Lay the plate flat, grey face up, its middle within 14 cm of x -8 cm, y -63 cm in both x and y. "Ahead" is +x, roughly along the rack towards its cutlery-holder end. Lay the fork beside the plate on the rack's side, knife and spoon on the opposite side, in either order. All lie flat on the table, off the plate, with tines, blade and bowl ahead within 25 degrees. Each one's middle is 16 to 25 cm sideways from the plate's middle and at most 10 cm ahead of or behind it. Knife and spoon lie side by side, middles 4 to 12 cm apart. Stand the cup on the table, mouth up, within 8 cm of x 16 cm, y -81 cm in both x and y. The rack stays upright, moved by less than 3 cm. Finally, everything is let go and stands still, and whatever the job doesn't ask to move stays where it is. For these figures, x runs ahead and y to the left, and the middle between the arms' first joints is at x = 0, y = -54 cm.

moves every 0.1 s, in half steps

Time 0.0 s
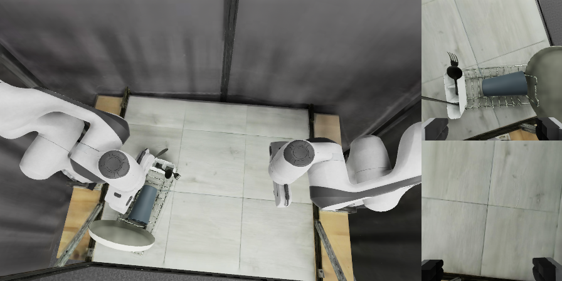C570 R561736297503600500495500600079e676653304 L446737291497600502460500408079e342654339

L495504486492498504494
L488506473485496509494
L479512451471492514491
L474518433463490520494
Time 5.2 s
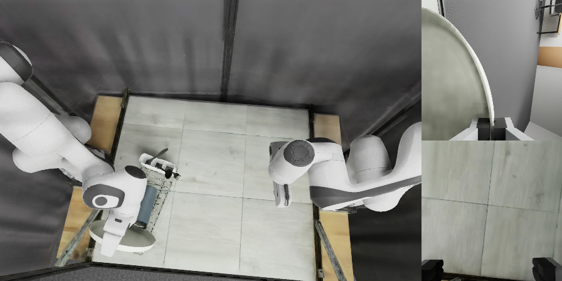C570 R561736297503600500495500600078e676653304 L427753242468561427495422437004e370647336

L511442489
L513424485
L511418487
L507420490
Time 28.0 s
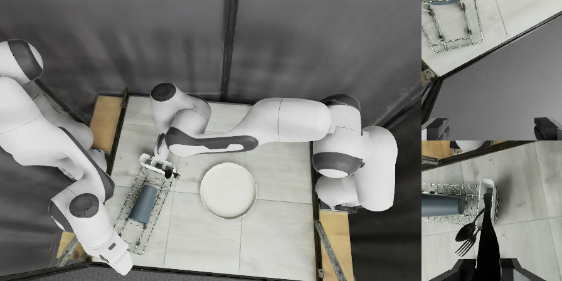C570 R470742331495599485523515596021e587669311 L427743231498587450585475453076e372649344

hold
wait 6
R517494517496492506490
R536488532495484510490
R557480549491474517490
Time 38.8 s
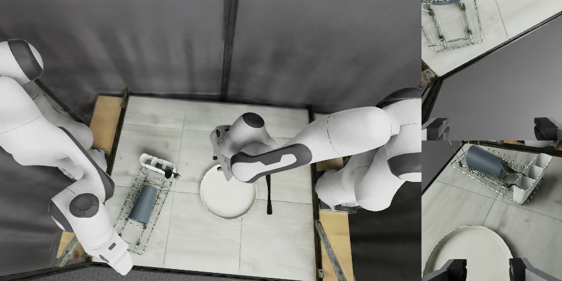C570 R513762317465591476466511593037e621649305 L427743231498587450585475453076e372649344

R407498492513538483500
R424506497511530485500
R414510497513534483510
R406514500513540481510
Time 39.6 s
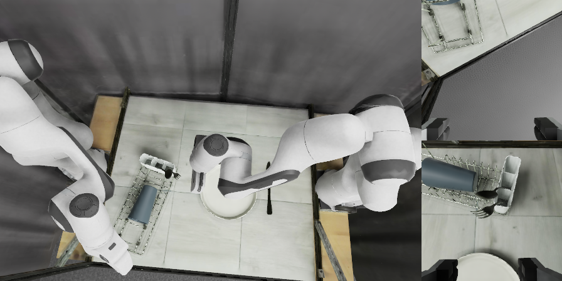C570 R490759310476597502508500600055e605656303 L427743231498587450585475453076e372649344

R378528501523552475509
R382528505523548475505
R404526510519538481500
R415526513517532483500
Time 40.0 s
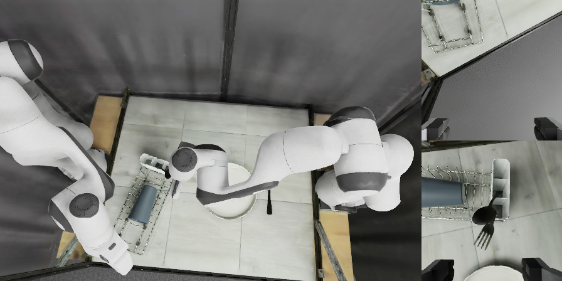C570 R477760307487598512529492596060e593663299 L427743231498587450585475453076e372649344

R427526514517528485500
R433522516517526485500
R439520516517524487500
R449518515515518489500
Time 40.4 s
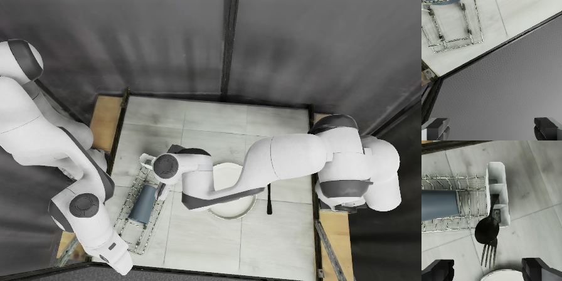C570 R470761306494598517539487591060e586670297 L427743231498587450585475453076e372649344

R455518515513516489500
R461518516513514491500
R463516516513514491500
R465516516513514491500
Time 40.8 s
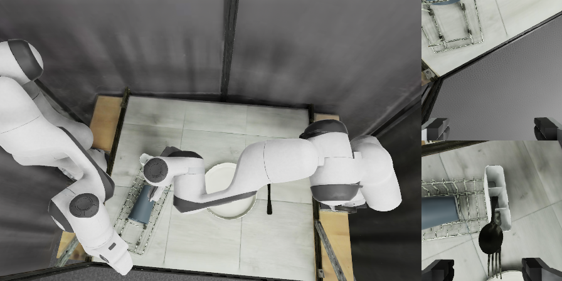C570 R466762306498598519544483588060e582674295 L427743231498587450585475453076e372649344

R467516516513512491500
R471516518512510493500
R477516519510506493500
R483516521510506493500
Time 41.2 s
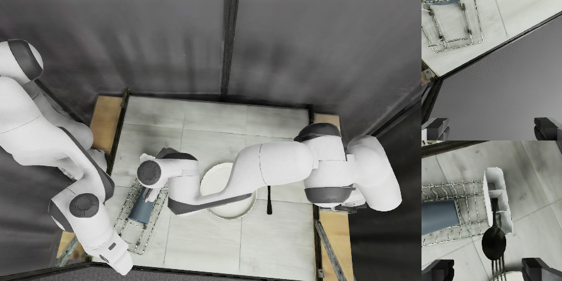C570 R464762305500598521546481587060e579678295 L427743231498587450585475453076e372649344

R487514521510504495500
R489514519508504496500
R491514519508504496500
R493512516508502496500
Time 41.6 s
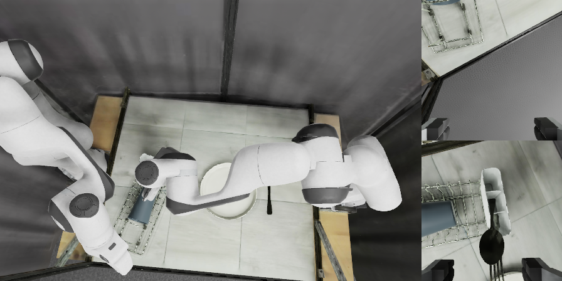C570 R463763307502597523547479586060e578679295 L427743231498587450585475453076e372649344

R493510510506502498500
R494504504
hold
hold
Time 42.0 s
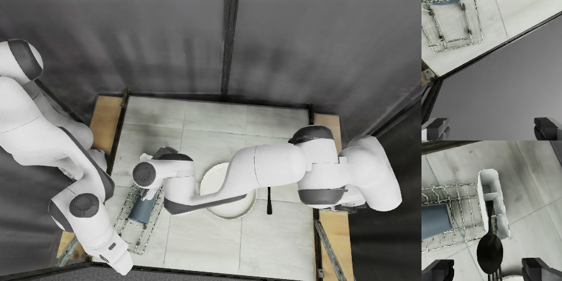C570 R462764308503597525548477585060e576681294 L427743231498587450585475453076e372649344

R504496500
R504496500
R506498502
R506498502
R506498500
R506498500
R506498500
R506498500
R506498500
R506498500
R504498500
R504500500
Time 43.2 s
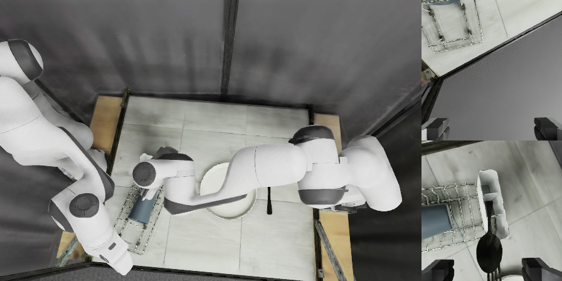C570 R462764308503597525548477585060e577681294 L427743231498587450585475453076e372649344

hold
hold
hold
hold
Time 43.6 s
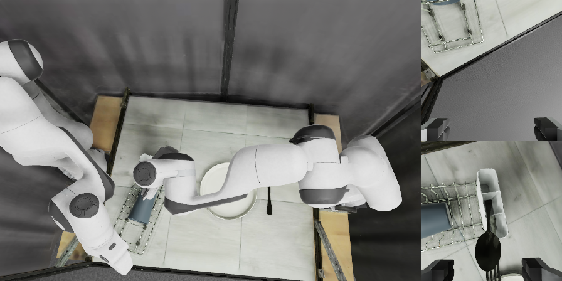C570 R463764308503597525548477585060e577681294 L427743231498587450585475453076e372649344

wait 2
R498526504
R499550510500496500500
R499574516
R495590522
R492594527
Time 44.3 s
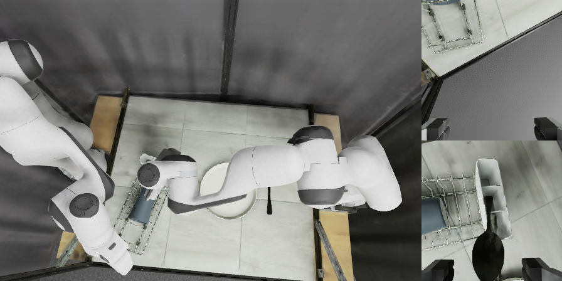C570 R464770309504597525547477585060e576681294 L427743231498587450585475453076e372649344

R488590529
R485564523
R483538517
R483518511
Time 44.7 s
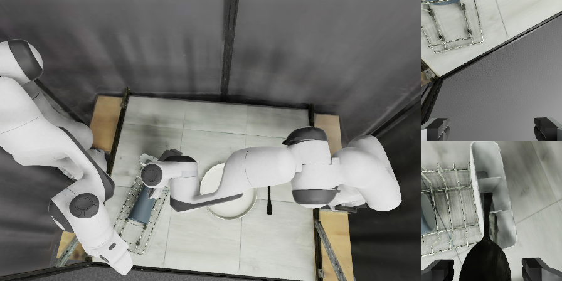C570 R465781312504597525547476585060e574685295 L427743231498587450585475453076e372649344

R482508507
R484504505500498502460
R486504505500498502460
R488502505500498502460
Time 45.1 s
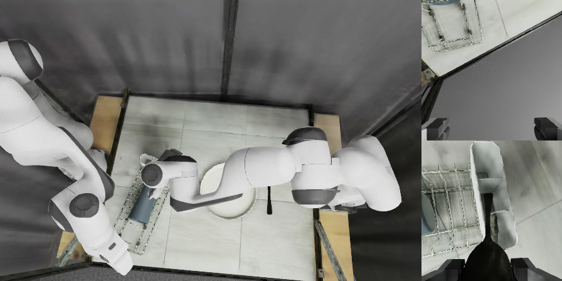C570 R465781312504597525547476585040e574685295 L427743231498587450585475453076e372649344

R490502503500498502460
R490500503500498502460
R492500500500498502460
R494498500
R494498498
R504482492
R513468483
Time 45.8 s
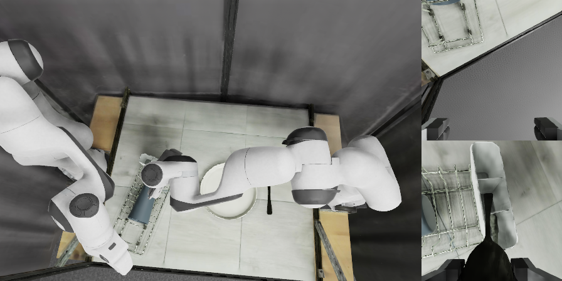C570 R464781312503597525547476585040e574685295 L427743231498587450585475453076e372649344

R524438472
R536412464
R550390459
R560378458
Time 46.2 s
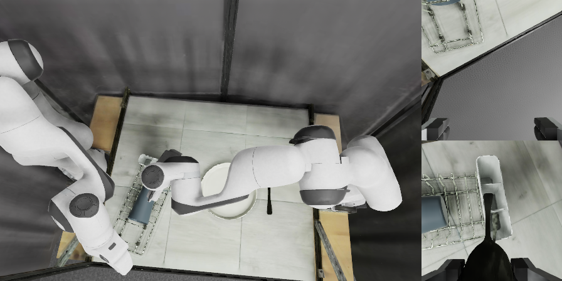C570 R466770307501597525546477586040e578679294 L427743231498587450585475453076e372649344

R562388462
R560404466
R549440479
R537472490502504496490
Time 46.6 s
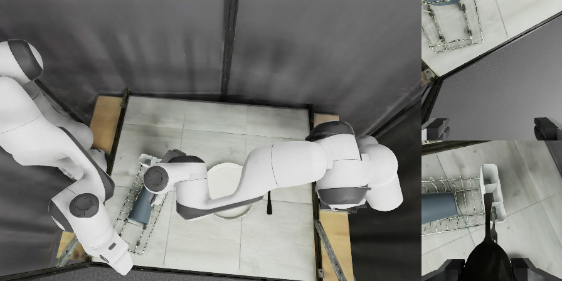C570 R470755303500597524545478587040e585671293 L427743231498587450585475453076e372649344

R528494498502504496490
R522504501504504496490
R518504501504504496490
R516500499502504496490
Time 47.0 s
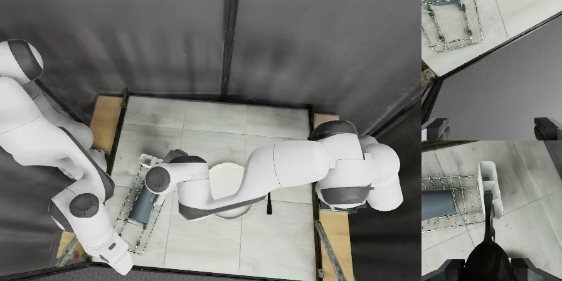C570 R472756303501597525545477586040e586670293 L427743231498587450585475453076e372649344

R512498499
R510494499
R506494500
R504496500
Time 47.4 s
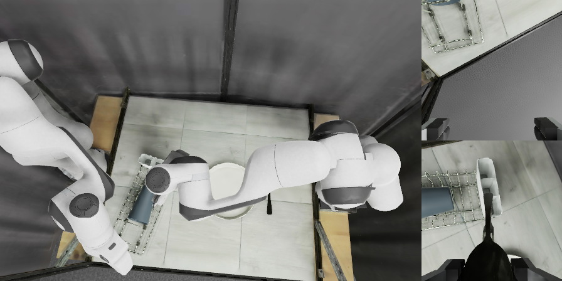C570 R473755303503597525546476586040e587669293 L427743231498587450585475453076e372649344

hold
hold
hold
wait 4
R513496513498492504490
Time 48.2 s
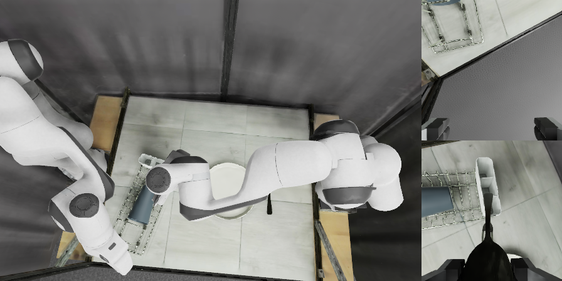C570 R474755303503597525546476585040e588669293 L427743231498587450585475453076e372649344

R530490528494482506490
R549482545491472511490
R568474558487462513490
R570472556487464513490
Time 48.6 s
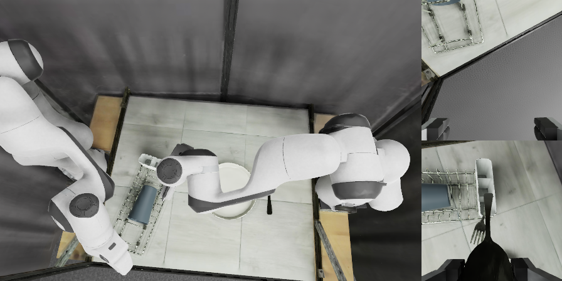C570 R479754308497597523538480590040e593664296 L427743231498587450585475453076e372649344

R579474553485460515490
R585478549483458515490
R572484534485462513490
R580492529483460515490
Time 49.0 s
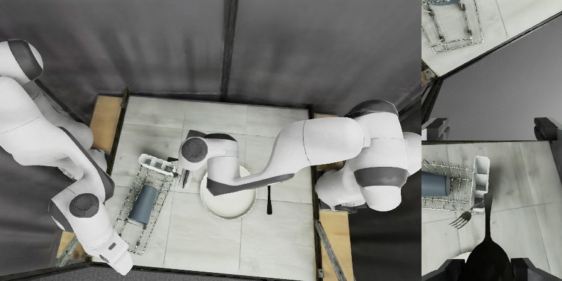C570 R489751317489598516522486597040e605656301 L427743231498587450585475453076e372649344

R584498523481456517490
R567500514483464515490
R575508511483462515490
R579514507483460517490
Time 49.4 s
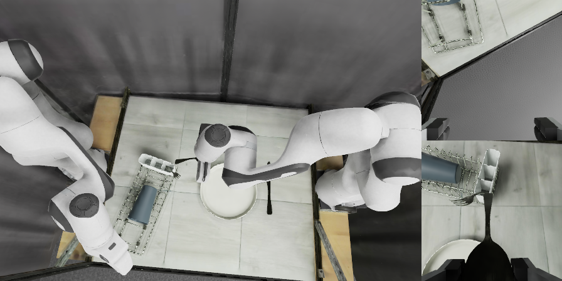C570 R499753320482598506505495600040e614652304 L427743231498587450585475453076e372649344

R562514504487464517490
R568520502487464517490
R572524500487462519490
R562520498489466517490
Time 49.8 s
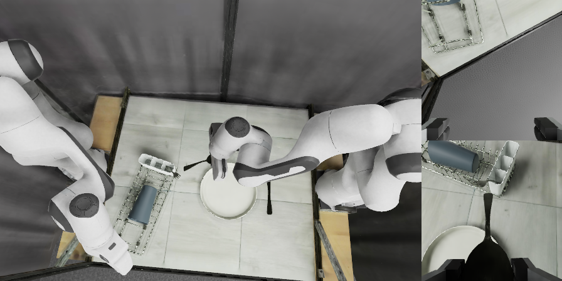C570 R510757320476597494488503599040e621649305 L427743231498587450585475453076e372649344

R570524500489464519490
R574526502489460519490
R562522502491466519490
R566524506491464519490
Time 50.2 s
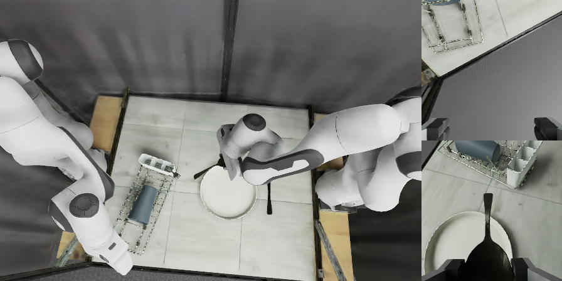C570 R520763319472595483471509595040e626648306 L427743231498587450585475453076e372649344

R571526508491462521490
R561520508493468518490
R565522508493466518490
R568524504491462521490
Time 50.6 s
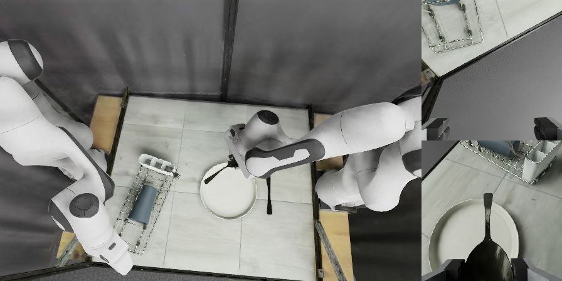C570 R529767320470592475457511590040e629648307 L427743231498587450585475453076e372649344

R558520500491466519490
R564522500489464519490
R566524498487462519490
R556520499489466517490
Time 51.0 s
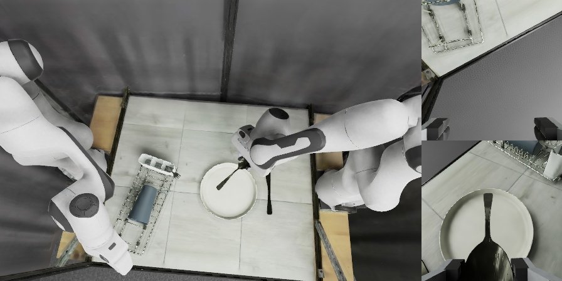C570 R541774320470588463440513579040e632647308 L427743231498587450585475453076e372649344

R560522500487464519490
R564524500487462521490
R554520501489468519490
R560524504487468519490
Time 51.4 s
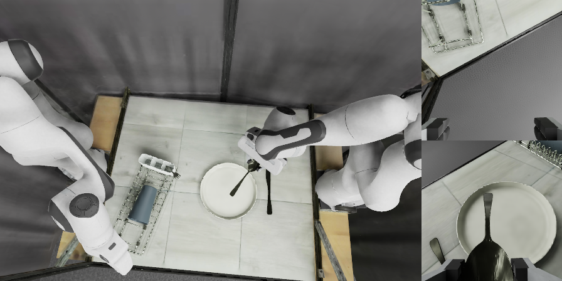C570 R552779319473584452426514566040e633647310 L427743231498587450585475453076e372649344

R564526506487464521490
R555522509489470519490
R559528510487468521490
R563534512487464521490
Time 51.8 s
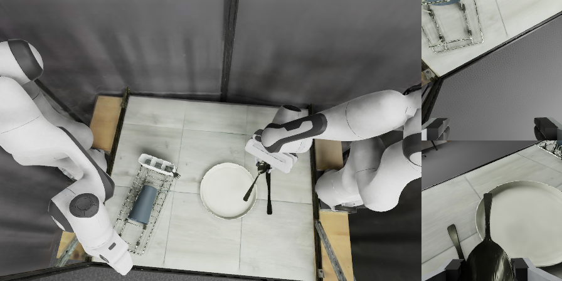C570 R561782318475579444417513554040e634647312 L427743231498587450585475453076e372649344

R553532513489468517490
R559538516491466517490
R565542518491462517490
R557538517491466515490
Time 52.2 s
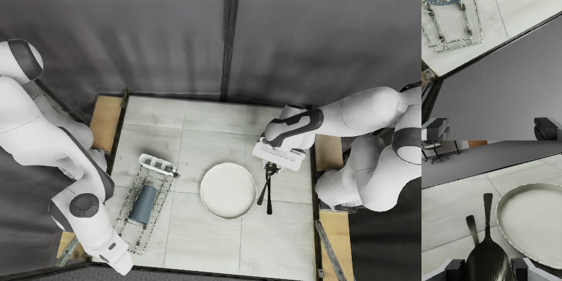C570 R571787317480573435408509539040e631648313 L427743231498587450585475453076e372649344

R563542518491466515490
R569546518489462515490
R559542518491466515490
R555554519491470513490
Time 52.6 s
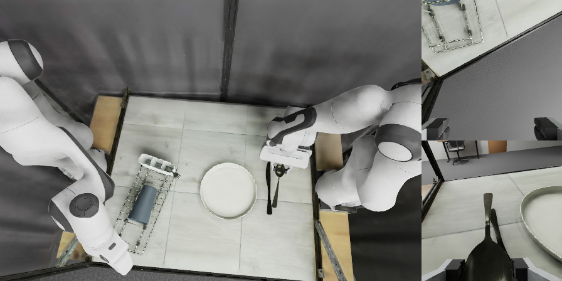C570 R581792317487568428403505522040e624650315 L427743231498587450585475453076e372649344

R545560519493474512490
R537562520493476510490
R519562523494484508490
R503560522496490506490
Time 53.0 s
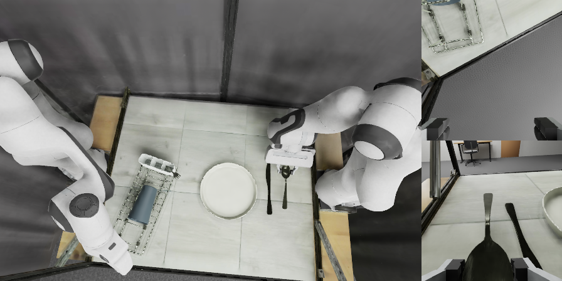C570 R590798317493566425401502511040e613653317 L427743231498587450585475453076e372649344

R493556520498494506490
R489550517498494506490
R487544515498496506490
R485538513498498506490
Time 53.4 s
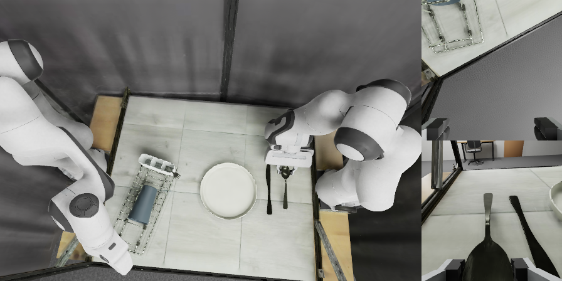C570 R591804318495565424400502508040e604658318 L427743231498587450585475453076e372649344

R485536513498498506490
R485536513498500506490
R485534513498500506490
R485530513498500506490
